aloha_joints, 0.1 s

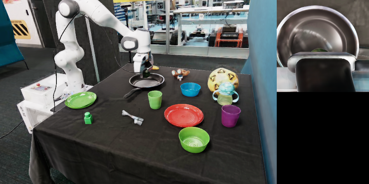R joints 9 5 2 -129 -2 135 61, 522 103 88, -1 -2 -100, -6 -100 2, 59. Camera 1008 -912 554, -42 78 -47, 90 44 -7
[0.155, 0.093, 0.037, -2.244, -0.035, 2.354, 1.071, 0.73]

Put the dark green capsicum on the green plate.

[0.117, -0.086, 0.002, -2.427, -0.009, 2.372, 0.967, 0.23]
